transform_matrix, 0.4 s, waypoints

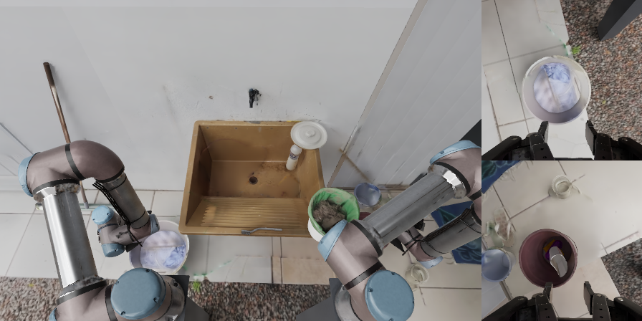R 385 -645 513, 9 -2 -100, -88 46 -8, 45. L 329 604 513, 7 1 -100, -96 26 -6, 53. Camera -104 45 1856, 54 2 -84, 2 -100 -1
right matrix: -0.461 -0.883 0.086 0.385 -0.887 0.461 -0.017 -0.645 -0.024 -0.084 -0.996 0.513; gripper: 0.045
left matrix: -0.257 -0.964 0.066 0.329 -0.966 0.259 0.010 0.604 -0.027 -0.061 -0.998 0.513; gripper: 0.053

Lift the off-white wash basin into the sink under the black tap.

right matrix: -0.644 -0.761 0.075 0.403 -0.764 0.645 -0.014 -0.632 -0.038 -0.067 -0.997 0.691
left matrix: -0.059 -0.992 0.116 0.274 -0.998 0.061 0.019 0.597 -0.026 -0.114 -0.993 0.349
